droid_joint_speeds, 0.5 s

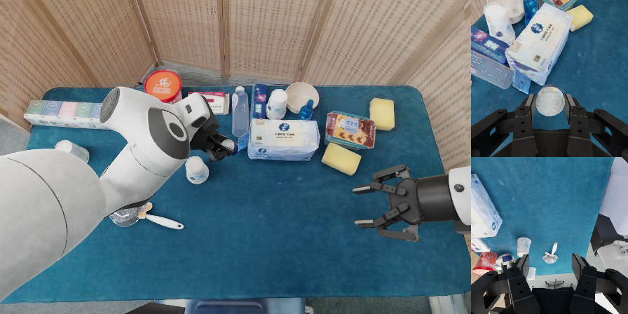R joints 8 -23 -23 -143 31 108 18, 387 -226 311, -3 63 -78, -100 -2 2, 55. L joints 18 8 -29 -134 -58 147 50, 540 81 181, 19 -56 -80, -85 -51 15, 36. Camera 249 16 858, 36 4 -93, 13 -99 1

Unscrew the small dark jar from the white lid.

[0.02, 0.61, -0.22, 0.31, 0.63, -0.56, -0.51, 0.35, 0.13, -0.08, 0.01, -0.13, -0.65, -0.58, 0.81, 1.00]
